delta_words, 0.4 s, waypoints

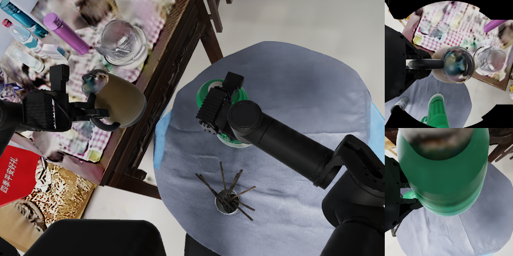R -147 830 296, -7 99 8, 88 10 -46, 26. L -528 684 356, 2 94 35, 100 -1 -2, 24. Camera 1062, -29 89 35, 95 31 0

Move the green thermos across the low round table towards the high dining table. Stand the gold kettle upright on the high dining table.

R left 79 down 12 away 23 tipaway 1 ccw 6 tipleft 1 close 26 L left 127 down 5 away 4 tipnear 1 ccw 14 tipleft 1 close 24
